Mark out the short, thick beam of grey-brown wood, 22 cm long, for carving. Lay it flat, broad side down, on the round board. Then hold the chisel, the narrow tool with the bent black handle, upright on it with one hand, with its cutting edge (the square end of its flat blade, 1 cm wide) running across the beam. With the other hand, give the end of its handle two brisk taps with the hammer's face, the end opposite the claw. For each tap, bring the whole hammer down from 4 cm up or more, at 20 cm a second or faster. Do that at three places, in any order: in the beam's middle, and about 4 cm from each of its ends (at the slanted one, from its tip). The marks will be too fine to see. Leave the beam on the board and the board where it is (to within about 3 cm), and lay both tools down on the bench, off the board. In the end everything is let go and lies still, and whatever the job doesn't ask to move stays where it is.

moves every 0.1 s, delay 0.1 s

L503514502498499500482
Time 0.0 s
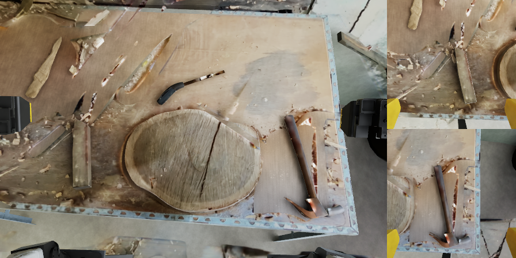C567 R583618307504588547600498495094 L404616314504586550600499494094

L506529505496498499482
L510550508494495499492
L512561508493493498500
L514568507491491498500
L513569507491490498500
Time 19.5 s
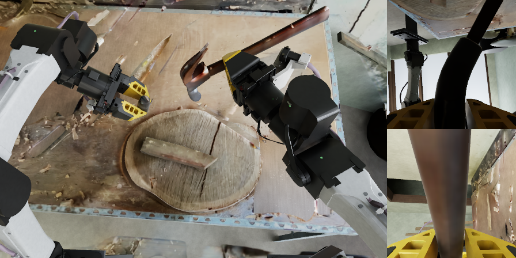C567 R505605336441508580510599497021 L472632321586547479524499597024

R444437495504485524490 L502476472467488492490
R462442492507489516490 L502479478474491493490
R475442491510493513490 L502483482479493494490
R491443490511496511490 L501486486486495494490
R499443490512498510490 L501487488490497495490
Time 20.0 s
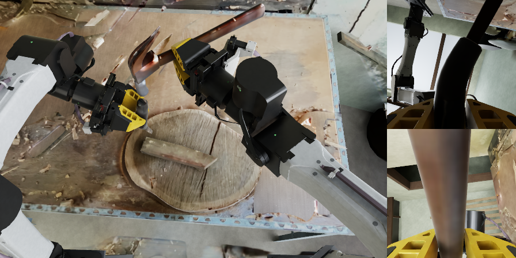C567 R487603337430505571497599490021 L472629316590537476515524596024

R504444490512499509490 L501488490493498495490
R504446490512500509490 L501489491495498496490
R504447490512500509490 L501489492496498496490
R504448490512499508490 L501490492496498496490
R504453491510499507490 L501491494497498497490
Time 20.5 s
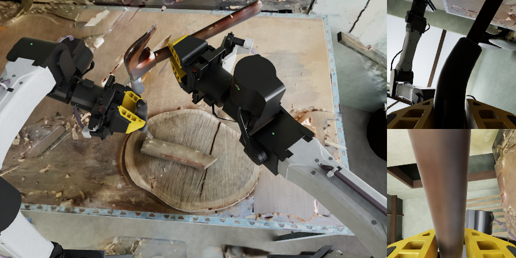C567 R486599337429502571495600492021 L472628314591535476514528595024

R505466492507500505490 L501494496498499498490
R505481492504500503490 L500497498
R504490494
R503494496
R502497497
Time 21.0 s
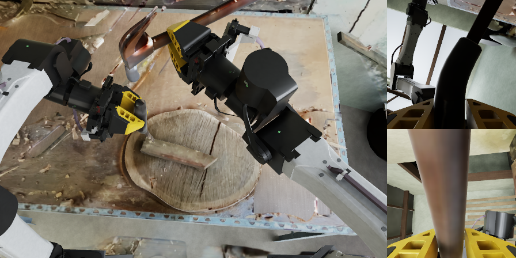C567 R487589336429493571489599500021 L472625313592532476514530594024

R501500499
hold
R500503500
R500503500
R500503500
R500502500
R500503500
R500503500
R500502500
R500503500
R505510493499500499490 L503507501498501500490
R510517486497500498490 L506512502496502501490
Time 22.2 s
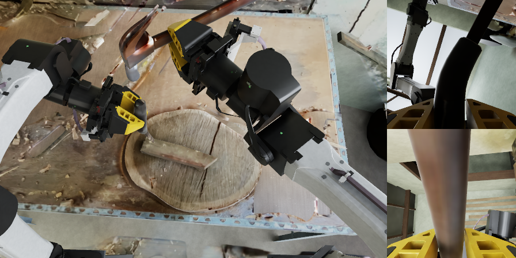C567 R488588335429492570489599500021 L472625313592532476514530594024

R508527489495500496490 L507517505494502501490
R502532497494500496490 L507521508493501502490
R497538504493500495490 L505524508494502503490
R495543507492500494490 L504524506494502505490
R496536506493500495490 L504520505496502504490
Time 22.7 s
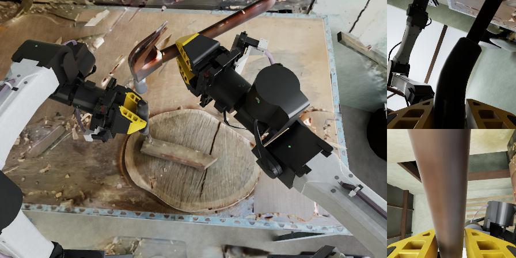C567 R490594331429495571491600498021 L473630315591532474513536592024

R496530506494500496490 L503514503498502503490
R496525506495500496490 L504509502
R496524506495500496490 L504508502
R496523506496500496490 L504508502
R496523506496500496490 L504508502
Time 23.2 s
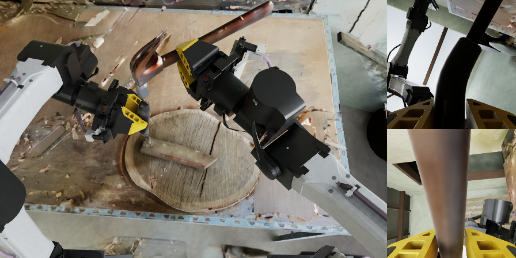C567 R490596331429497571492600496021 L473632315591533473513538592024

R496523506495500497490 L503506502
R496523506495500496490 L503506502
R496521506496500497490 L503506501
R496518505497500497490 L502506501
R497514504497500498490 L501505500
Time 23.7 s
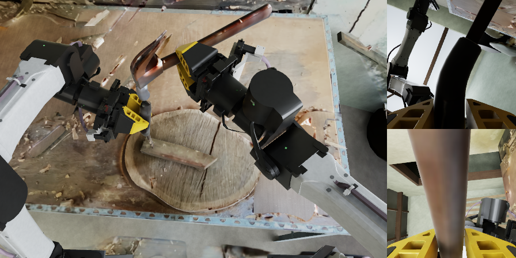C567 R490600332429500571494600494021 L473632316590533473514538591024

R499506502 L500505500
L500505499
R501497500 L499505500
R501497500 L499505499
R501497500 L499505499
R500497500 L499505499
R500497500 L499505499
R501497500 L499505499
R501497500 L499505499
R500497500 L499505499
R500497500 L499505499
R501489500502500501490 L500495498501500499490
R501481501503500502490 L500485496502499496490
R501479500503500502490 L501485497502499495490
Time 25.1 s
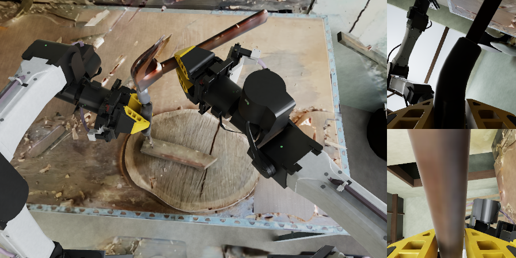C567 R489603332429503571496600491021 L474632316591532472514538591024

R501477500504500503490 L502486499502499495490
R500478499504500503490 L502489500500499495490
R500481499504500502490 L503492502499499495490
R500483500503500502490 L503495504499499495490
R501485500503500502490 L503498505498499496490
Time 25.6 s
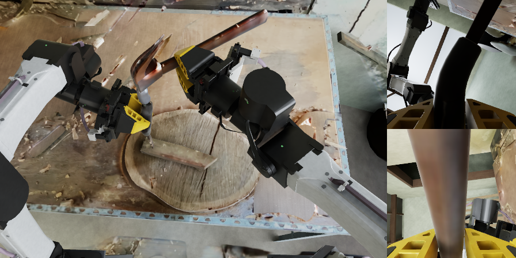C567 R489602332429504571496599491021 L474632316591531472514539591024

R501484500503500502490 L502501504498499498490
R500484500503500502490 L501504503499500500490
R500484500503500502490 L500504501
R500484500503500502490 L499504500
R500484500503500502490 L498504500
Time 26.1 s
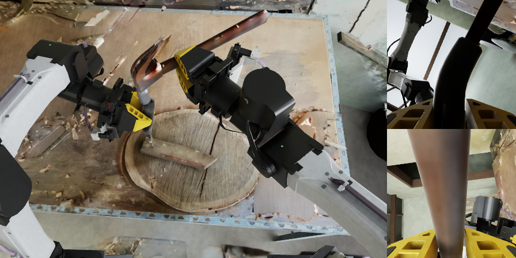C567 R489602332429504571496599491021 L475632317592528472515541590023

R500484500503500502490 L498504500
R500485500503500502490 L498504500
R500489500 L499504500
R500495500 L498504500
L498504500
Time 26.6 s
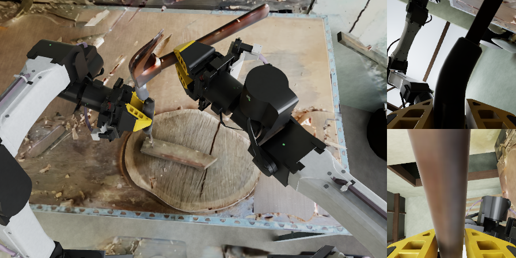C567 R489599332429501571494600493021 L475632317592528472515541590023

L498504500
L498504500
L498504500
L498504500
L498504500
R504475498505500503490 L498504500
R508450495510501507490 L498504500
R507453495509500506490 L498504500
R507469495506500504490 L498504500
R501539502493500495490 L498504500
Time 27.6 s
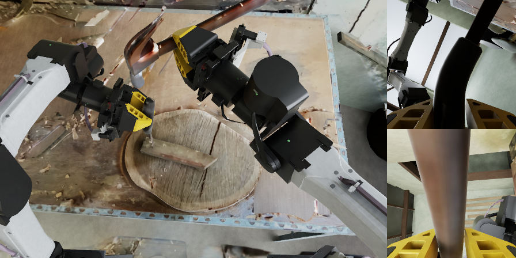C567 R490587332429491570489599501021 L475632317592528472515541590023

R496598509482500487490 L498504500
R496596509482501487490 L498504500
R498577508485501489490 L498504500
R505493498501501500490 L498504500
R512420488515501511490 L498504500
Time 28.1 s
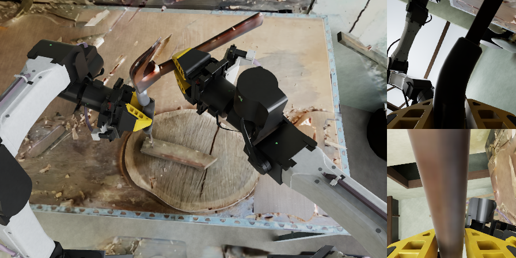C567 R488607334429507570498599488021 L475632317592528472515541590023

R513419488516501511490 L498504500
R513433488514501510490 L498504500
R507516496497501498490 L498504500
R497595508482501487490 L498504500
R495603512480501485490 L498503500
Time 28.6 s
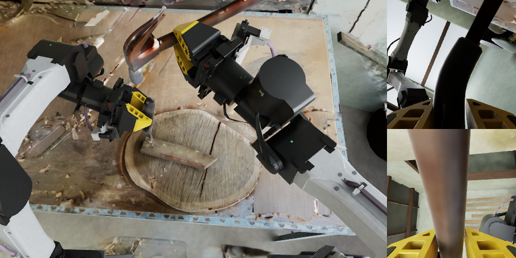C567 R490587331429490570488599501021 L475632317592528472515541590023

R496585510483501488490 L498503500
R504498499500501500490 L498503500
R512422489515501511490 L498503500
R513414488517501511490 L495484490507500500490
R513421487516501510490 L493465479514500498490
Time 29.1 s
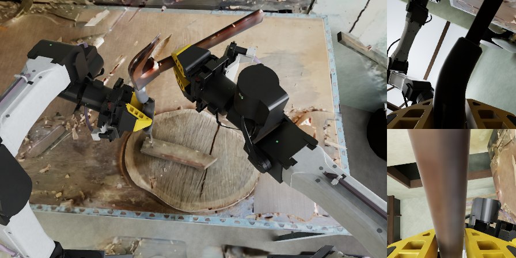C567 R488595334429499570493600495021 L475632317592528472515541590023

R517448485511501507490 L496459474515501497490
R517471489506502504490 L499453473515501495490
R524491490502504501490 L513456477510503489490
R533498487500506500490 L524463479504505486490
R539508485498507498490 L529473485498505486490
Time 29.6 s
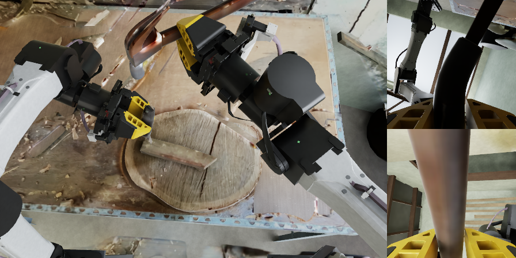C567 R493580330431486570485599505021 L477628311589534471520528594023

R538521485496506497490 L530478491493504486490
R524534493493505496490 L521486499489501489490
R512546501491503494490 L514491504487499491490
R504544506491502494490 L507484504491498491490
R503537506492502495490 L503476502495497490490
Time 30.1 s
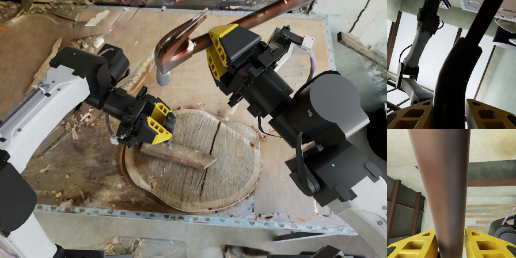C567 R503581325434487574486599505021 L486632309588529463528533590023

R504526504495502497490 L502472500497497490490
R504522503496502497490 L502472499497498491490
R503522503496502497490 L501472498497498491490
R503522503496502497490 L501472499498498490490
R503518503497501498490 L501473499499498491490
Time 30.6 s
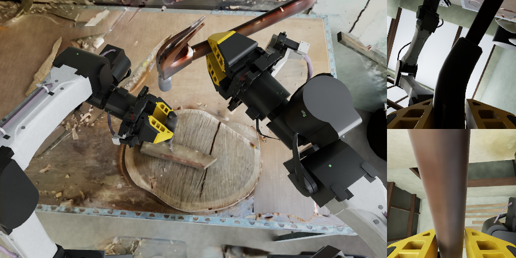C567 R503585325434490575488599502021 L487632310589527463528534590023

R503510502 L501476499500498492490
R503503500 L500479499501498494490
R501498498 L499483498501499496490
R501498498 L498488498501500497490
R500498498 L499495499
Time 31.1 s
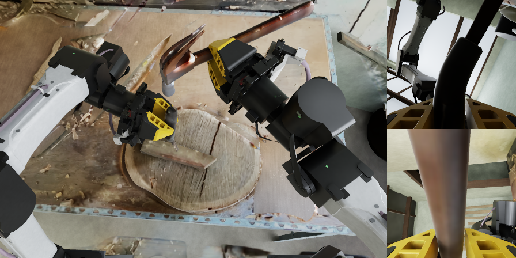C567 R504588326435493575489599500021 L487626309591520464528534590023

R500499499
L500502501
L500503500
L500502501
L500502500
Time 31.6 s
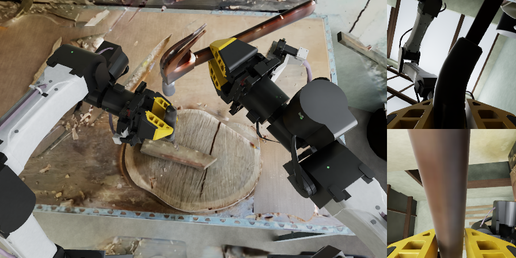C567 R504588326435492575489599501021 L487625309591519463529533590023

L500502501
L500502500
L500502500
L500502500
L500502500
R501507501498501499490 L501508503498500502490
R503514502497501498490 L503514505496500503490
R502520503496501497490 L504519508495500503490
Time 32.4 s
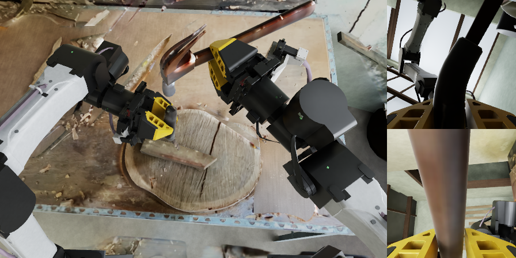C567 R504589326435493575490599500021 L487625309591520464529532590023

R501522504495501497490 L505524510493500504490
R499521503495500497490 L504524510493500504490
R499520503495500497490 L504520509494500503490
R499518503496500498490 L502517507496500503490
R499516503496500498490 L502516505497500504490
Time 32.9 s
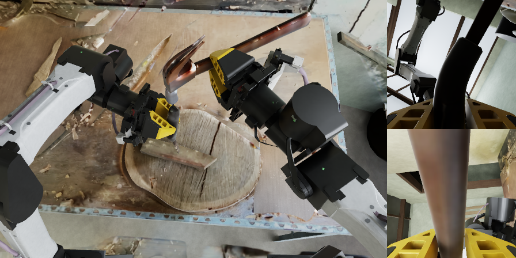C567 R505596326435499576493600495021 L488630312591520462529537588023

R499512503497500498490 L501514504498500504490
R499507503 L501512503497500504490
R499505503 L501511503497500503490
R499506503 L501511503497500502490
R499505503 L501510503497500502490
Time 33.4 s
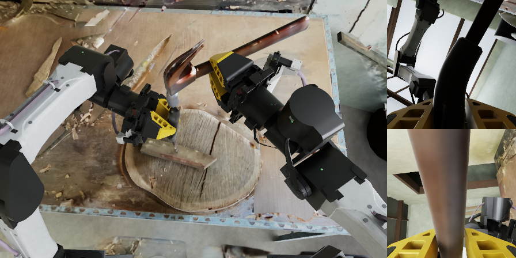C567 R505598327435500576493600494021 L488631312590521462528537588023

R499506503 L502510503497500502490
R499505502 L501509503
R499504502 L500507502
R499503502 L500507501
R499503502 L500507501
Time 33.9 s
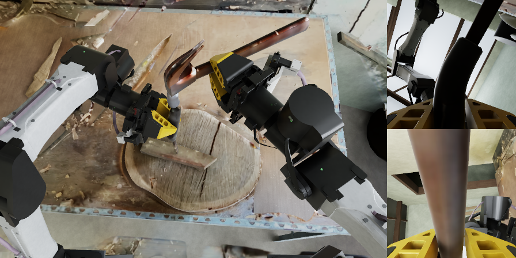C567 R505598327435501576494600494021 L488632312590521462528539588023

R499502502 L500507500
R499502502 L500507500
L500506500
L499506499
L499506499
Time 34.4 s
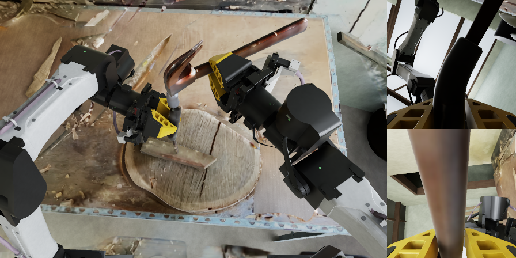C567 R505600327435502576495600493021 L488632313590520462528540588023

L499506499
R500498499 L499506499
L499506499
L499506499
L499506499
L499506499
R501471497506500504490 L499506499
R502445495511500507490 L499506499
R502446495511500507490 L499506499
R502452495510500506490 L499506499
R498521502496500498490 L499506499
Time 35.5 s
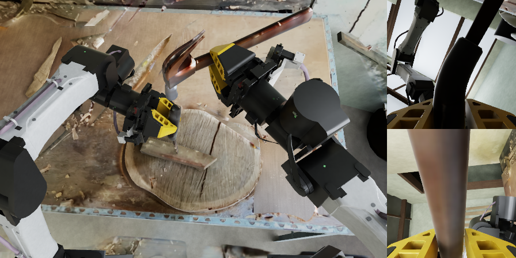C567 R505590327435494576491600499021 L488632313590520462528540587023

R494583509483500490490 L499506499
R494582509483500490490 L499506499
R495560507487500493490 L499506499
R502471496505500504490 L499506499
R506413487519500509490 L499506499
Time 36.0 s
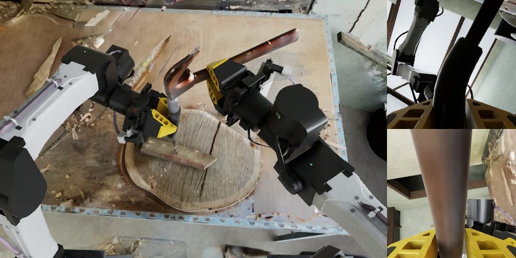C567 R504607329436508576496599486021 L488632313591520462528540587023

R505415487519500509490 L499506499
R506424487517500509490 L499506499
R501503494501500499490 L499506499
R495576504485499490490 L499506499
R493580506484499490490 L499505499
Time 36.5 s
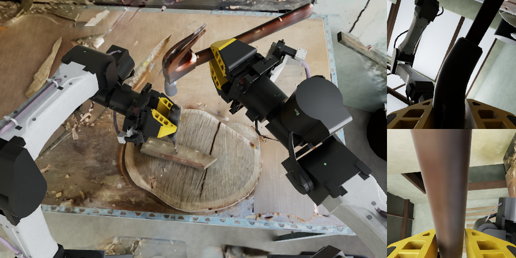C567 R505596328436499577493600496021 L488632313591520462528540587023

R494559504487499493490 L499505499
R501472495505500504490 L499505499
R505415486519499509490 L500505499
R505410485520499509490 L496486489506500500490
R505413484519499510490 L491467479511500497490
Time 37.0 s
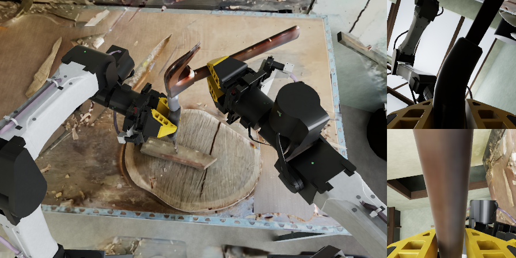C567 R504599330436502577494599492021 L488632313591519463528540588023

R511434481515500508490 L495460475513502497490
R514453482510501506490 L500455475513503496490
R527468479507504504490 L516453476510506492490
R540474474506507503490 L529453477507508490490
R546484472504509502490 L536459482503509490490
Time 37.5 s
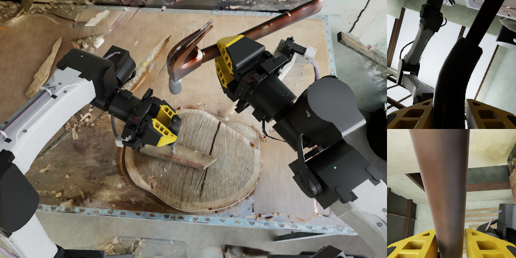C567 R509586326438492578489599501021 L490631307587527459531533589023

R543501473501509501490 L537466488498508491490
R527518485497506499490 L527479497494505493490
R514529497494504497490 L518486502493502494490
R505525503494502498490 L510477502495501492490
R502517502496501499490 L505472500498500492490
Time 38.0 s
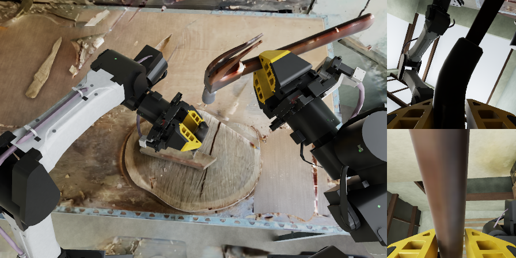C567 R522585318444490582489599504021 L501632304583527451539535585023

R502506500 L504472499499500491490
R502503499 L503472498500500491490
R502503499 L503472498499500491490
R502503499 L503472498499500491490
R502502499 L503473498500500491490
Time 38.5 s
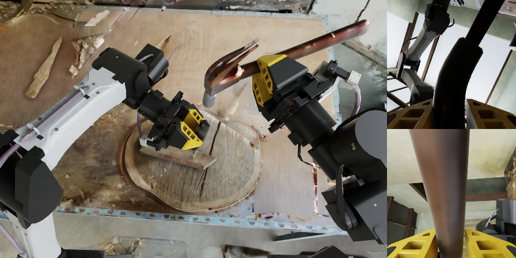C567 R522588319445493583490599501021 L502632305583526451539535585023

R501500498 L502476497499500493490
R501498498 L501481497499500495490
R501497498 L500485497500500496490
L499489497
L498492497
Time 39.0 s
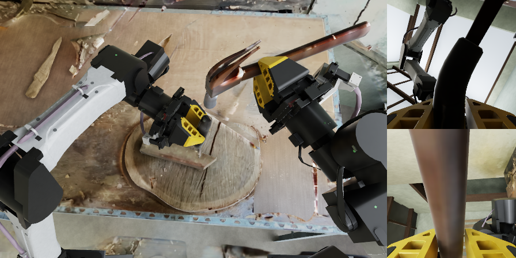C567 R523588318445493583489599502021 L503627305584520450541535584023

L498494498
L498495498
L499497499
hold
hold
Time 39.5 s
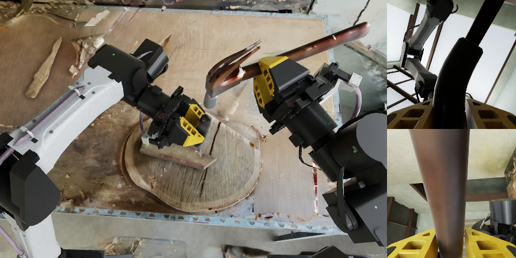C567 R523588318445493583489599502021 L503626305585520451541534585023

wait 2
R501507500499501499490 L504507501499501501490
R503514498 L507514501498502502490
R502521499497501498490 L508519503497502503490
R501523501496501497490 L509525507496501504490
R501520503496501497490 L507529510495500504490
R501520503496501497490 L506530510494500505490
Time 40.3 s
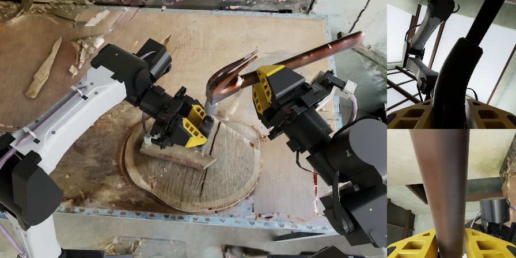C567 R523594318445496583491600498021 L504626304584520449543533584023

R501517502496501498490 L505528508494500506490
R501515502497501498490 L504528507495500506490
R501509502 L503524506497500505490
R501506501 L503522505497500505490
R502503501 L503522505496500505490
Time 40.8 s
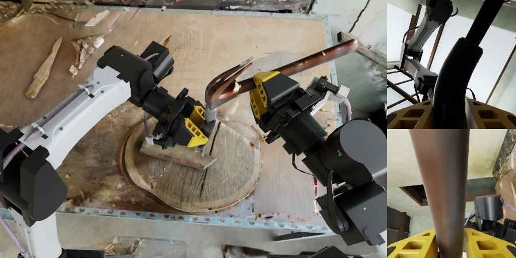C567 R523599318445500583492600495021 L505629305584520449542535583023

R502503501 L503521505496500505490
R501503501 L503521505496500505490
R501503501 L503521505496500505490
R501503501 L502518504497500504490
R501503501 L501511502498500502490
R501503500 L500508501
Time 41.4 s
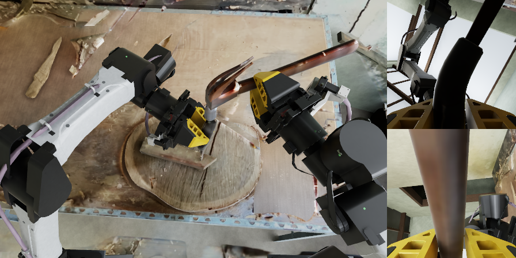C567 R523599319445500584492600495021 L505632306583521449541538583023

L500508501
L500508501
L500508501
L500508501
L500507501
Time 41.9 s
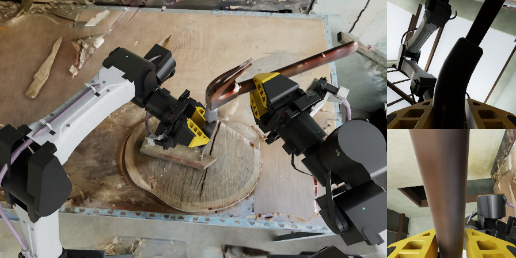C567 R523600319445501584493600494021 L505632306583520449541539582023

L500507501
L500507501
L499507501
L499507500501500503490
L499507500501500503490
